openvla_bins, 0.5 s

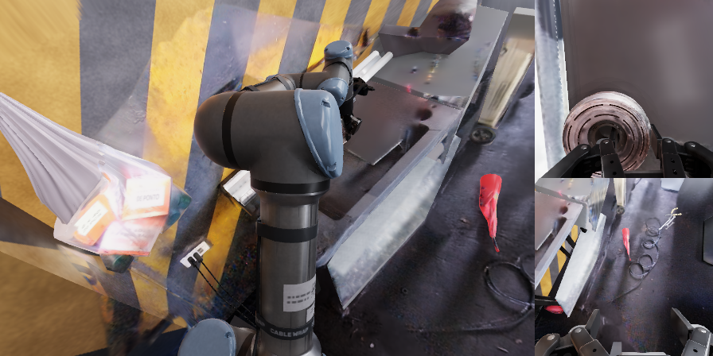R 499 61 240, 46 19 87, 84 24 -49, 88. L 265 -152 968, 25 61 75, 68 44 -59, 44. Camera 736, -24 -61 -76

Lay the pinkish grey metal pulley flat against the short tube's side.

128 128 128 128 128 128 255 123 125 132 128 128 128 12
